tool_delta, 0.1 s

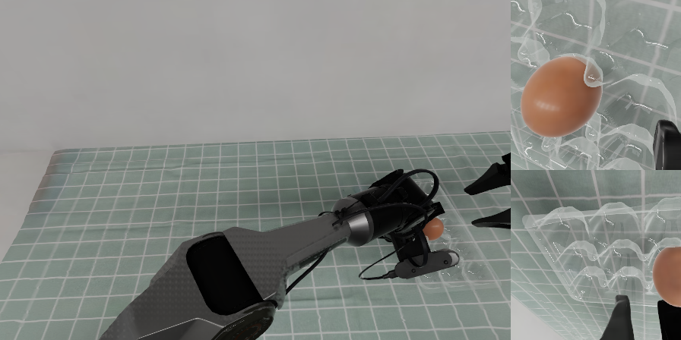R 376 475 330, -55 81 22, -14 17 -98, 61. L 247 530 322, 32 88 36, -92 38 -9, 5. Camera 581, -3 74 67, 100 4 0

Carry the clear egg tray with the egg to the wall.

R500500500500500500501 L498503499500499498498
